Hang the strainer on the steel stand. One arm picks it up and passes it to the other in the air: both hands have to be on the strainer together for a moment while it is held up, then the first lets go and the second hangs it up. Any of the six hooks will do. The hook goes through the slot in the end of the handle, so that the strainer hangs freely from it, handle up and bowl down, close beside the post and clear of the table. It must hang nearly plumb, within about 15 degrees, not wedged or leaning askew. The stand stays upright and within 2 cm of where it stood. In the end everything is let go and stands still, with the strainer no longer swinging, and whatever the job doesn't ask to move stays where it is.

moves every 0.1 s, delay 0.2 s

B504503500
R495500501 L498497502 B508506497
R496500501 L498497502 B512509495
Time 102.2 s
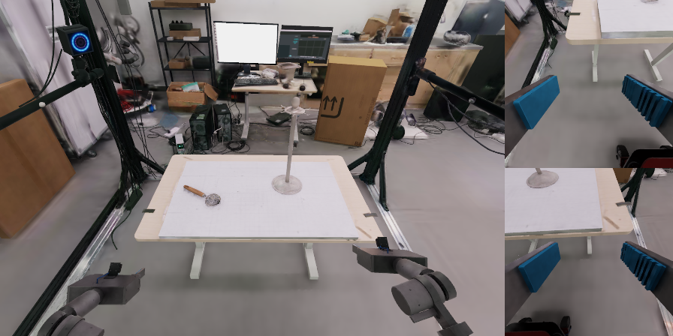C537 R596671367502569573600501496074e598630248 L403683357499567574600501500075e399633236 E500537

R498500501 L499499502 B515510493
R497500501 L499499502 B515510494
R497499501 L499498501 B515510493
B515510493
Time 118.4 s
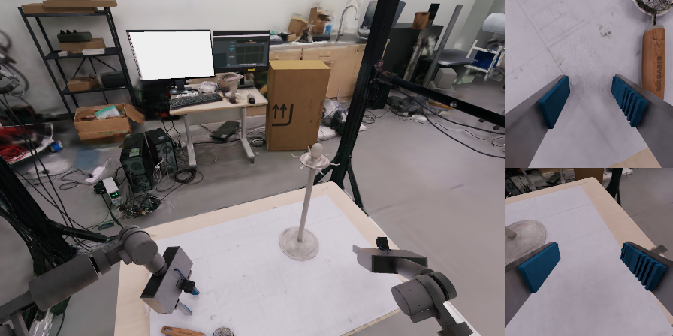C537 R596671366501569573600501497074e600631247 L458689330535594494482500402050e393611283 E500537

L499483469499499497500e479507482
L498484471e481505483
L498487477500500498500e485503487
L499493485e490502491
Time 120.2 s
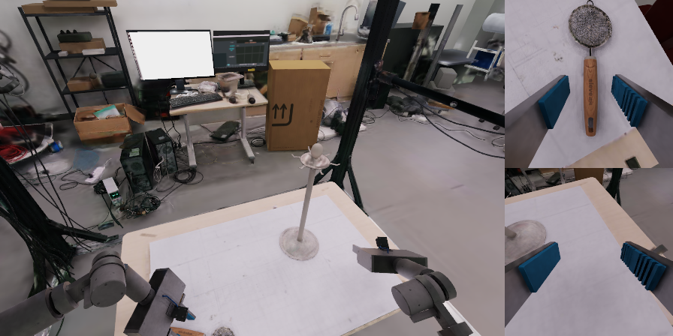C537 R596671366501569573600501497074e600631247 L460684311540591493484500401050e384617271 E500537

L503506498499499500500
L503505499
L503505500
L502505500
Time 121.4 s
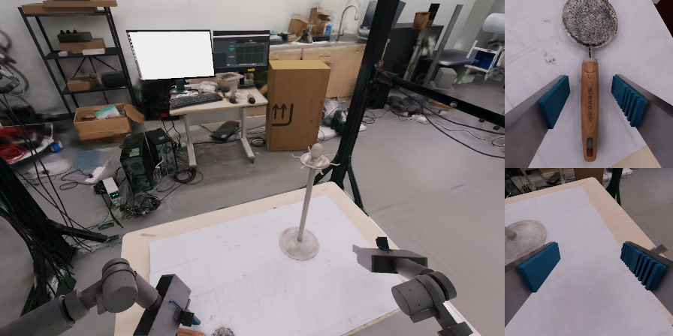C537 R596671366501569573600501497074e600631247 L463689311540591493485499401050e388620269 E500537

L501503499
L502504500
L502504500
L501503500
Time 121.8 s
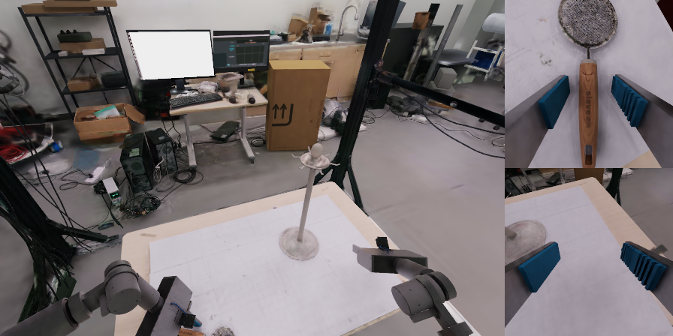C537 R596671366501569573600501497074e600631247 L463691310540591492485499401050e389621269 E500537

L501502500
hold
hold
hold
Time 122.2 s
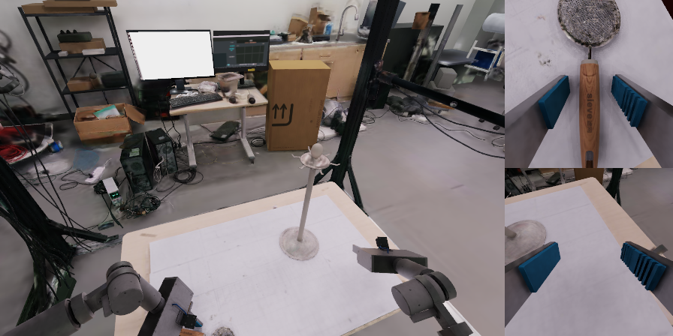C537 R596671366501569573600501497074e600631247 L464692310540591493485499401050e390622268 E500537

hold
L500500500500500500460
L500500500500500500460
L500500500500500500475
L500500500500500500479
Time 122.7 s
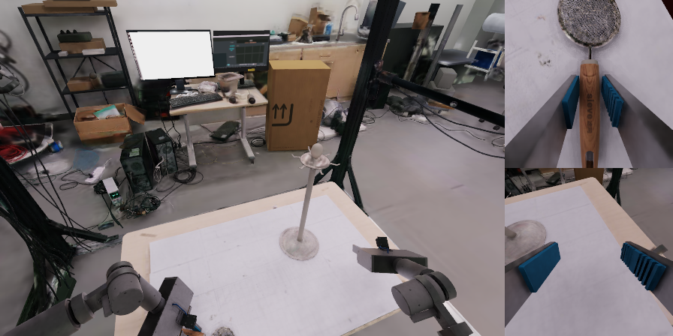C537 R596671366501569573600501497074e600631247 L464692310540591493485499401024e390622268 E500537

L500500500500500500479
L500500500500500500479
L500494500
L500489500
L500487500
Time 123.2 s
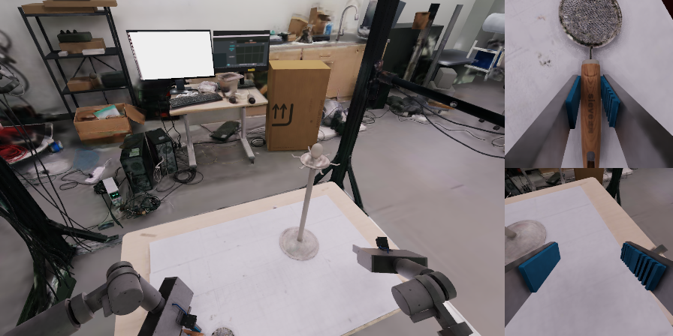C537 R596671366501569573600501497074e600631247 L464692310540591493485499401022e390622269 E500537

L500486500
L499486500
L500487500
L500487500
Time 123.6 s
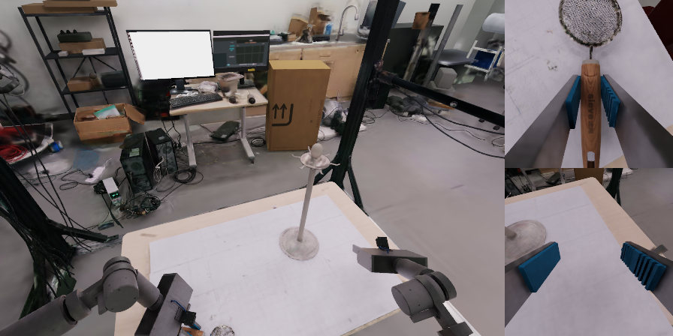C537 R596671366501569573600501497074e600631247 L464686310540591493485499401022e389621269 E500537

L500489501
L500495501
hold
hold
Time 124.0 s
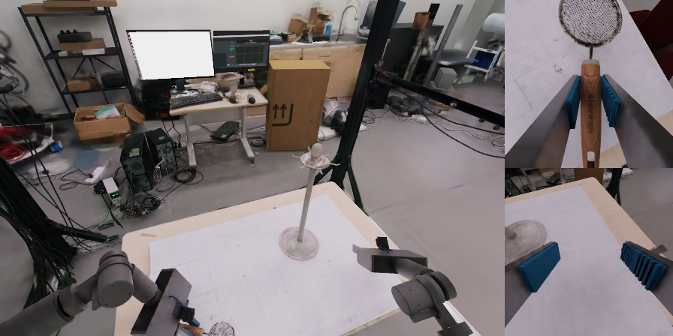C537 R596671366501569573600501497074e600631247 L464681310540591492484499401022e389620271 E500537

hold
L500500499e500500500
L501500498497497500490e501499502
L503500498494494500490e502497505
L504499497491491500490e502496508
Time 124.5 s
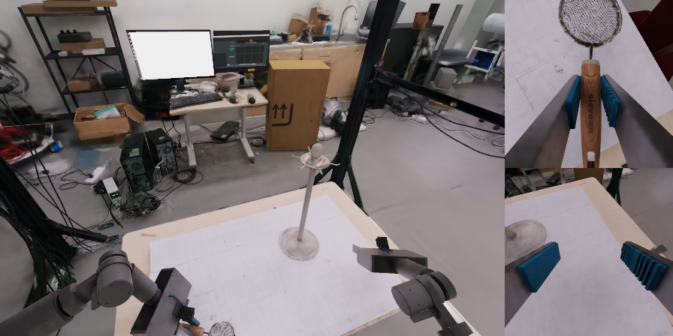C537 R596671366501569573600501497074e600631247 L464681310540591492485498401022e389620271 E500537

L505498496488488500490e502494510
L506496496486486501490e503493512
L507495496484484501490e503492513
L508492496482481501490e503490514
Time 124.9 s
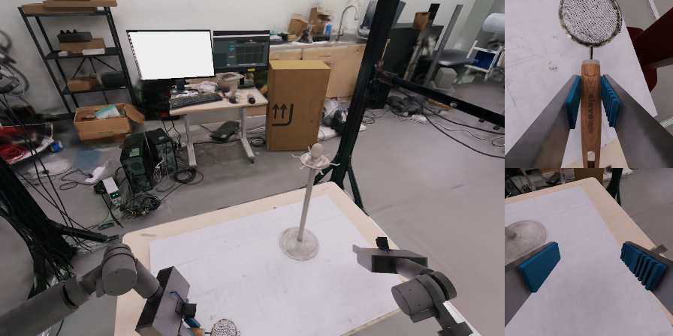C537 R596671366501569573600501497074e600631247 L466680309542589484502482402022e389617275 E500537

L509489497481479501490e503489515
L511486498479479502490e504487516
L512482498477478503490e506486517
L513479501476476503490e504485516
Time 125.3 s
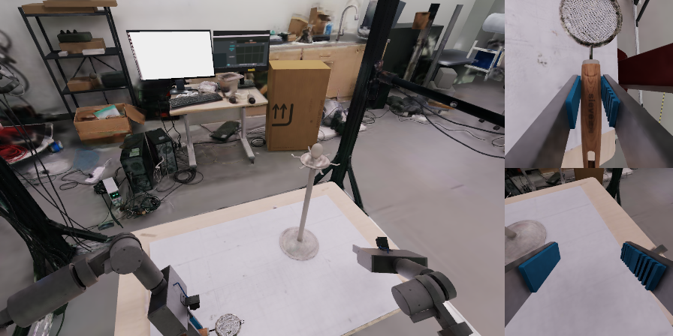C537 R596671366501569573600501497074e600631247 L469677307547584472531455416022e391613281 E500537

L514476503475476503490e504484516
L515472505475476503490e504483516
L516469507475476504490e504482515
L516467509474477504490e505482515
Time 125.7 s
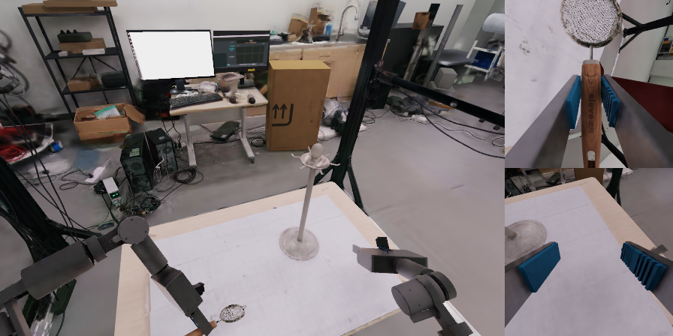C537 R596671366501569573600501497074e600631247 L475667308555573460558432455022e393606288 E500537

L516466511474478503490e505482514
L516464513475479503490e504482513
L516463514476480503490e503482511
L515464515477481502490e503483510
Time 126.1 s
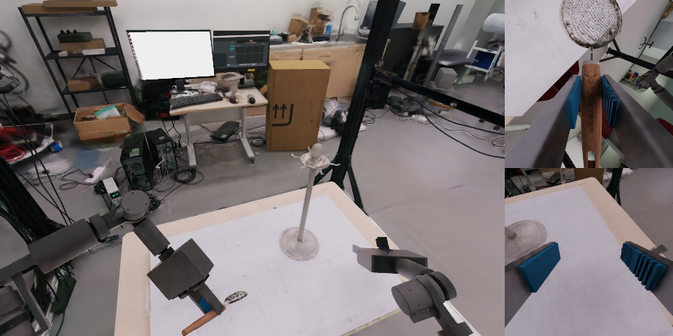C537 R596671366501569573600501497074e600631247 L482653312567560455569429508022e395598294 E500537

L513466516478483502490e503484509
L511468516480486501490e505485508
L509471515483488500490e504487507
L509474512485490500490e502489505
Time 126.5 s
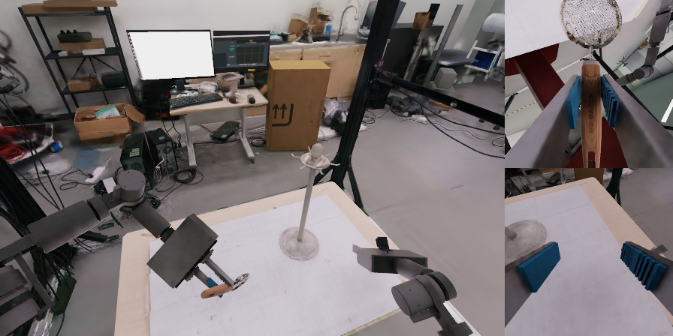C537 R596671366501569573600501497074e600631247 L487638319577546456564442550022e396591299 E500537

L507480510488492500490e502491504
L504485508492495500490e501494503
L502492505496497500490e501496502
L501497501e500499500
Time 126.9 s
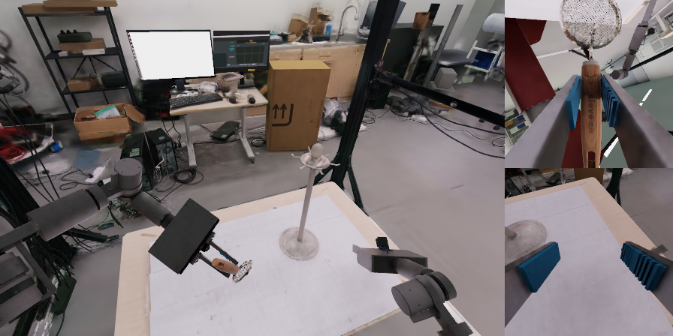C537 R596671366501569573600501497074e600631247 L491628324583537458555455570022e398587301 E500537

hold
hold
hold
hold
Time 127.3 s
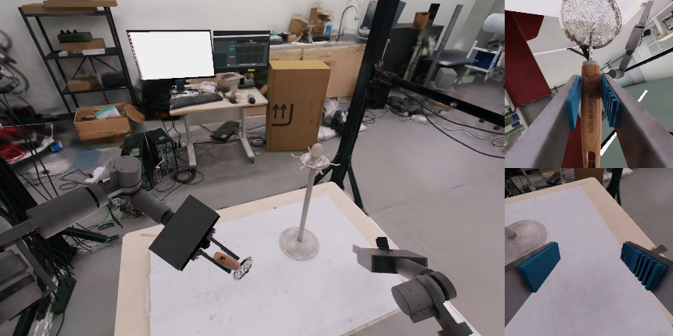C537 R596671366501569573600501497074e600631247 L491626325584536459554456572022e398586301 E500537

R497495502502499499500e501500499
R488481509508496495500e502500498
R473462515515490490500e505500496
R452447514520485488500e507499495
R426436507524479489500e507499494
R402433490527474490500e508499492
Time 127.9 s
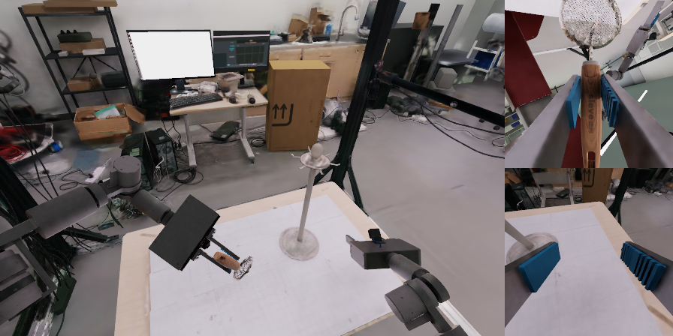C537 R586658371499555583599491508074e601631246 L491626325584536459554456572022e398586301 E500537

R383435466527469492500e509499491
R374443441524465494500e508499491
R379455420520465498500e507499491
R393466407517467500500e507499491
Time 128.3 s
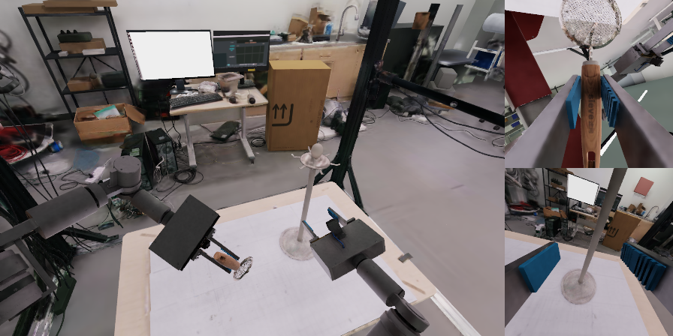C537 R541629363466521591586469540074e605630243 L491626325584536459554456572022e398586301 E500537

R416475407513471500500e506499492
R441484422509477500500e504500494
R467492452504486501500e502500497
R489498483501495500500e501500499
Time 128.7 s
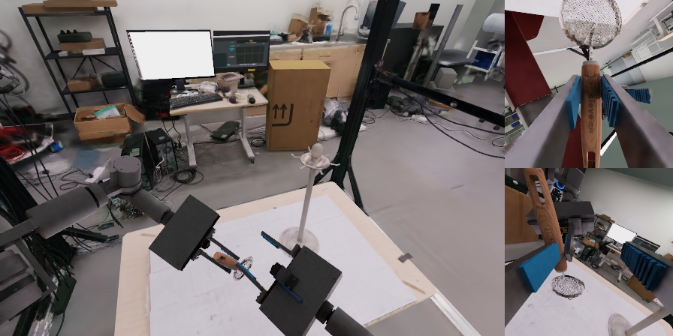C537 R498615324427502568561457567074e607630240 L491626325584536459554456572022e398586301 E500537

R499500498
hold
hold
hold
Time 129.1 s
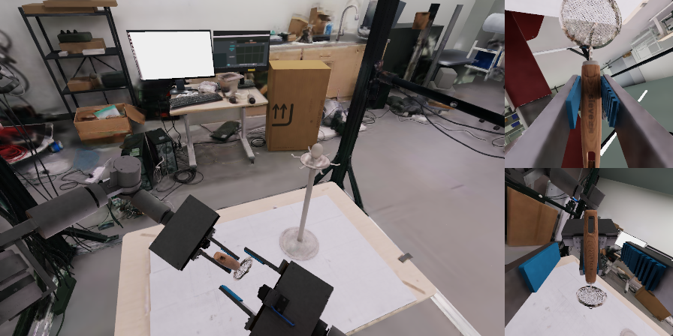C537 R493614316421500562555455570074e608630239 L491626325584536459554456572022e398586301 E500537

R497501503500500501481
R495502505500500501481
R496502505500500500493
R495501504501500500485
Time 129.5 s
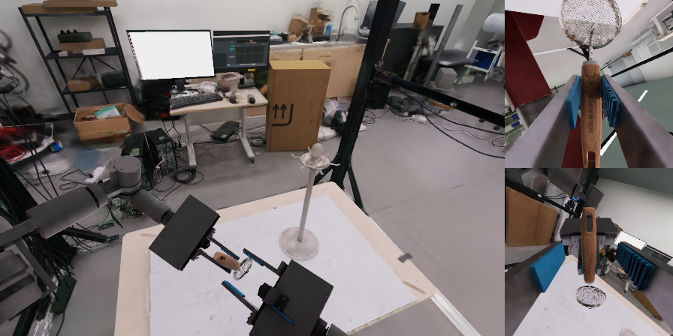C537 R492614317421500562555455570060e607630239 L491626325584536459554456572022e398586301 E500537

R495501504501500500486
R496500504500500500494
R497501504
R496500503
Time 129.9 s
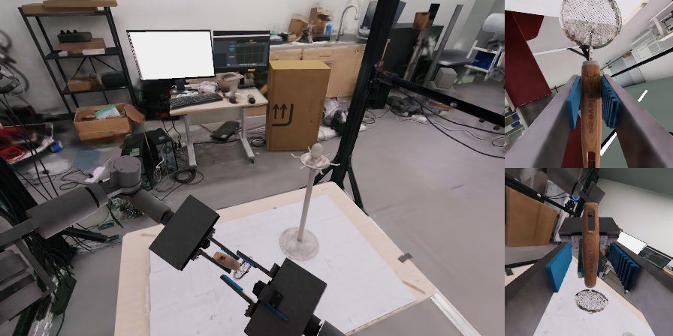C537 R490615319421500562555454570045e604630239 L491626325584536459554456572022e398586301 E500537

R496500503
R497500503
R497500502
R497500502
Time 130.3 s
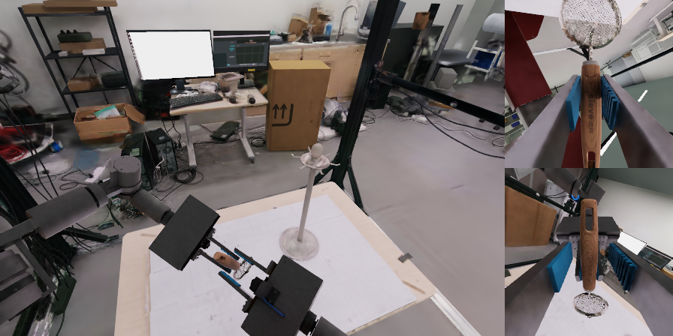C537 R489615321422500562555454570043e603631241 L491626325584536459554456572022e398586301 E500537

R498500502
R498500502
R497500502
R497500502
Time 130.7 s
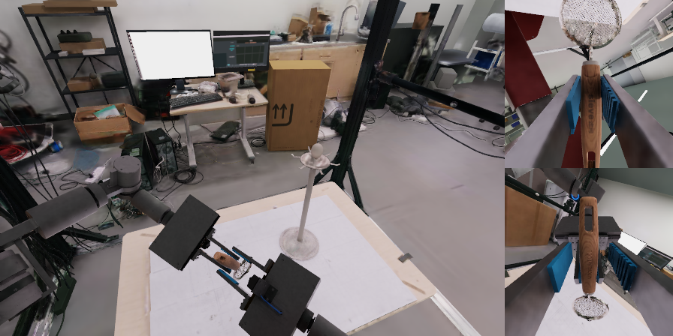C537 R488615322422500562555454570043e602631242 L491626325584536459554456572022e398586301 E500537

R497500503
R497500503
R497500502
R498500501
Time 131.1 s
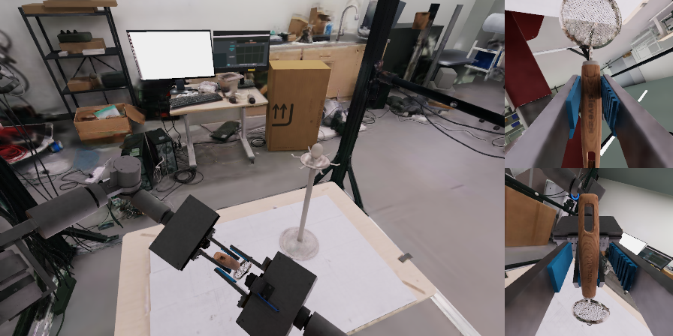C537 R487615323422500562555454570043e601631243 L491626325584536459554456572022e398586301 E500537

R499500501500500500460
R500500500500500500460
R500500500500500500479
R500500500500500500479
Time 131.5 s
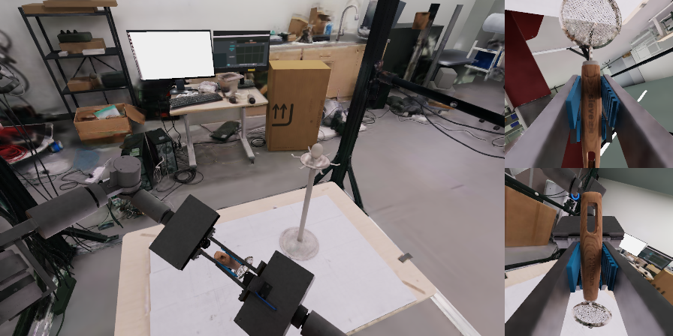C537 R486615323422500562555454570022e600631243 L491626325584536459554456572022e398586301 E500537

R500500500500500500479
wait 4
L500500500500500500534
L500500500500500500534
L500500500500500500520
hold
hold
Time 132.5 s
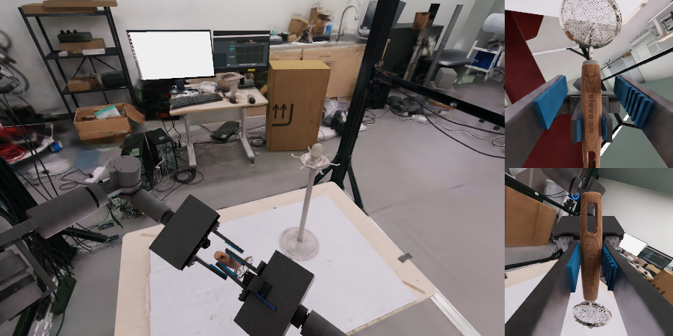C537 R486615323422500562555454570022e600631243 L491626325584536459554456572055e397585301 E500537

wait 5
L476492514501498501500e490491502
L432473536503494502500e469474501
L426465536504493502500e465471499
L464480517502496501500e483486499
L493496503
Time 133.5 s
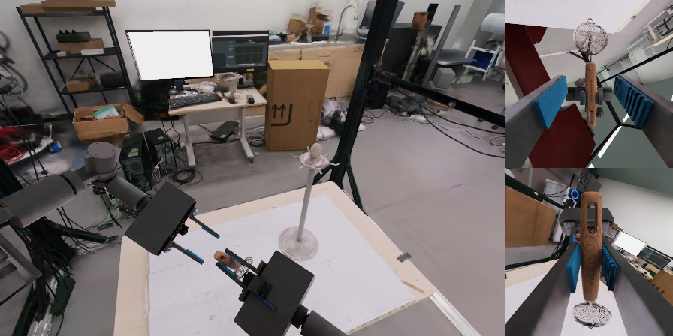C537 R486615323422500562555454570022e600631243 L474619334585539465551455574055e391581301 E500537

hold
hold
hold
R506500508499503501490e499501498
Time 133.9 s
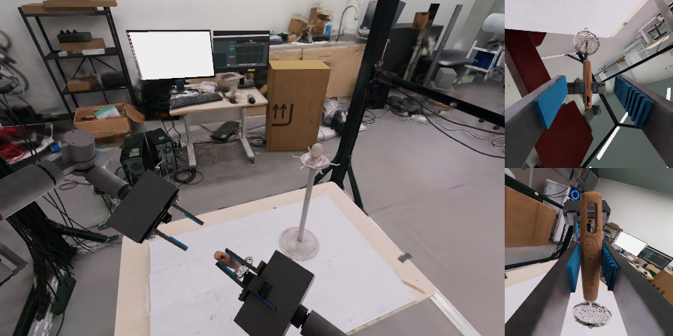C537 R486615323422500562555454570022e600631243 L468616336586540467549455574055e386577301 E500537

R524499528495511504490e497501495
R547497550491521508490e496502493
R570497562490528512490e494502492
R587498562490532515490e493503490
R595500553491533516490e492503490
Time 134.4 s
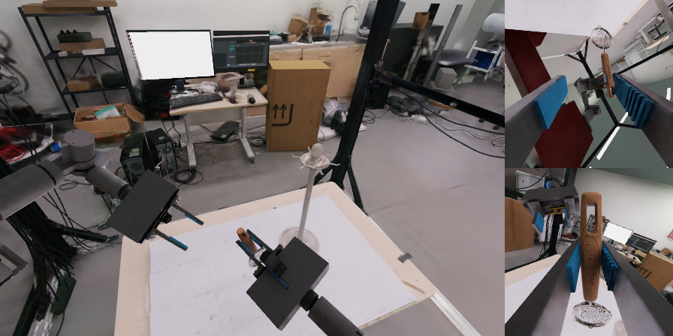C537 R501614339437500578574467559022e598631242 L468616336586540467549455574055e386577301 E500537

R591501538494531516490e493502491
R575502524496525514490e494502492
R547502512498515508490e496501495
R518501503499505503490e499501498
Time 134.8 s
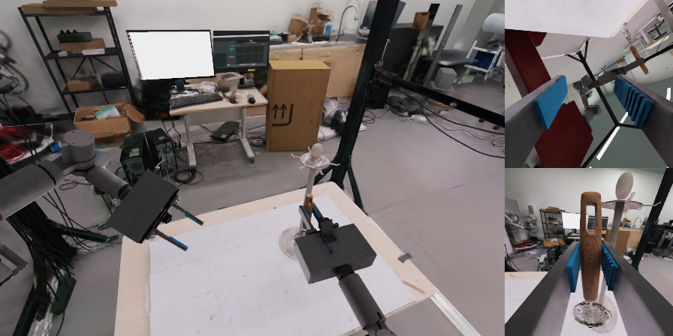C537 R540614359480500598598494520022e596632238 L468616336586540467549455574055e386577301 E500537

R502500500
hold
hold
hold
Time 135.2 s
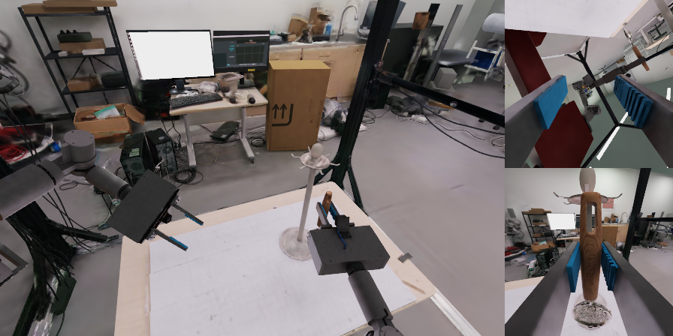C537 R549615361489501599599499511022e595632237 L468616336586540467549455574055e386577301 E500537

R499496504
R499491508
R498489509
R498490509
R498494505
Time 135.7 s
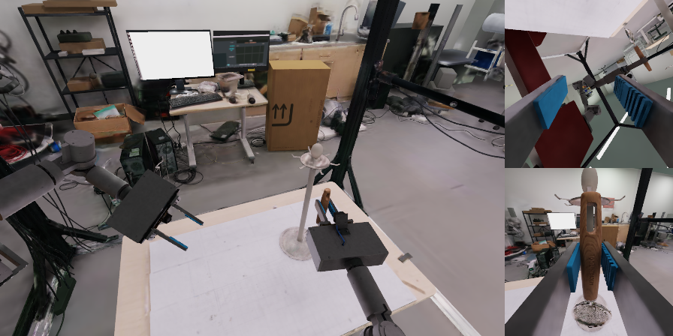C537 R548613363489502599599499511022e594632239 L468616336586540467549455574055e386577301 E500537

R498493505
R498491508
R498490509
R498490509
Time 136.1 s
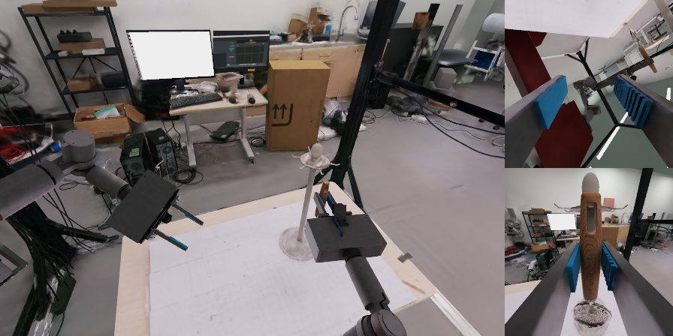C537 R547609366489502599599499511022e592632242 L468616336586540467549455574055e386577301 E500537

R499493505
R500498501
R500500500
hold
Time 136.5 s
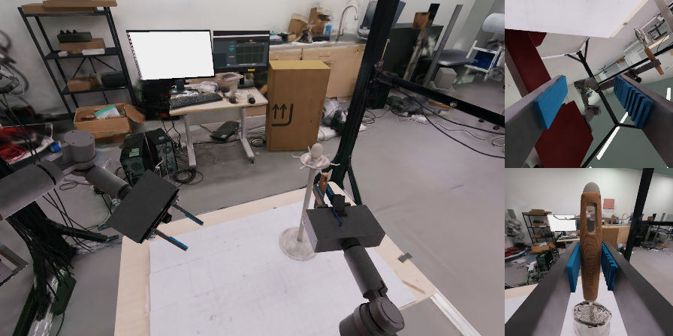C537 R546606368489501599599499511022e591631246 L468616336586540467549455574055e386577301 E500537

hold
R500499503
R501499505
R501499505
R501500504
R500500502
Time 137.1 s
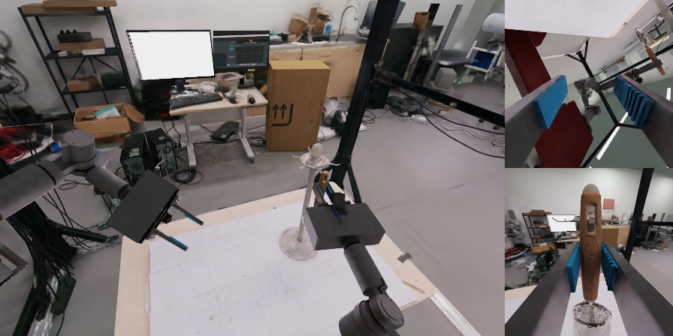C537 R546605369489501599599499511022e591631247 L468616336586540467549455574055e386577301 E500537

R499500503
R499500504
R500500503
R500500503
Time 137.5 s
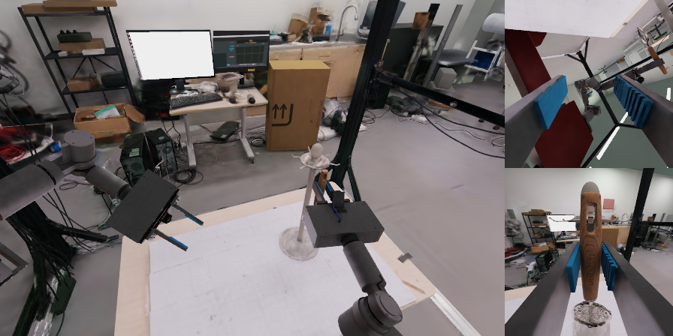C537 R547605371489501599599499511022e591631249 L468616336586540467549455574055e386577301 E500537

R499500503
R499500503
R500500504
R500500504
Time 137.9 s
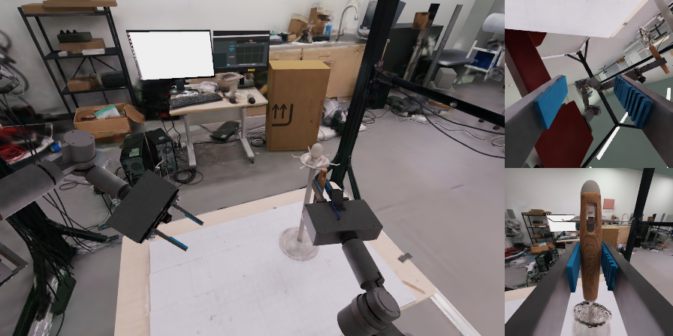C537 R546605372489501599599499511022e591630250 L468616336586540467549455574055e386577301 E500537

R500500503
R499500503
R499500504
R500500504
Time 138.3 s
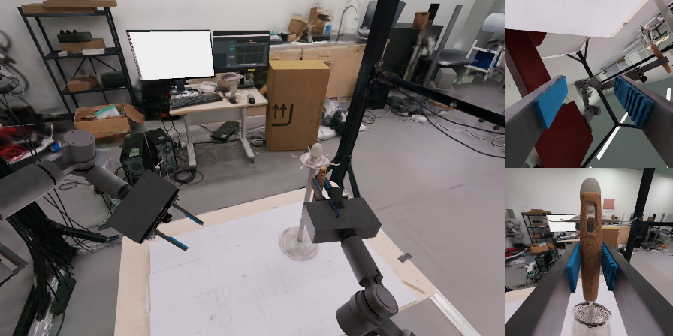C537 R546605374489501599599499511022e591630251 L468616336586540467549455574055e386577301 E500537

hold
hold
hold
hold
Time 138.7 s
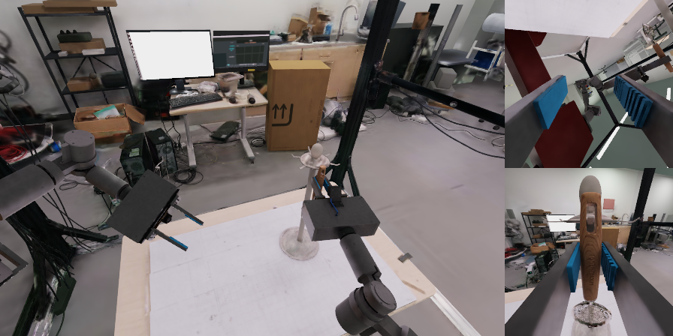C537 R546605375489501599599499511022e591630252 L468616336586540467549455574055e386577301 E500537

R499501501
R499501503
R500501503
R500501503
R500502502
R500504501
